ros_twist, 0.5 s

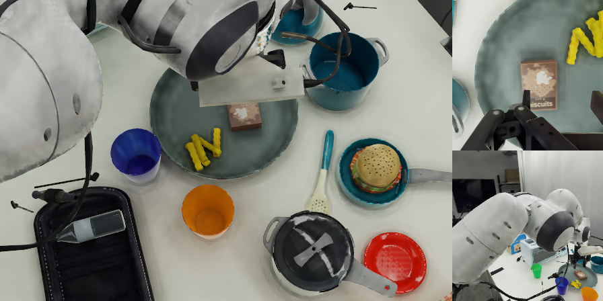R 726 76 94, -2 0 -100, -90 44 2, 67. Camera 485 -282 918, 20 32 -93, 85 -53 0

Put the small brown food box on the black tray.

twist: {linear: {x: 0.000, y: 0.000, z: 0.001}, angular: {x: 0.00, y: 0.00, z: 0.00}}
gripper: {position: 0.068}
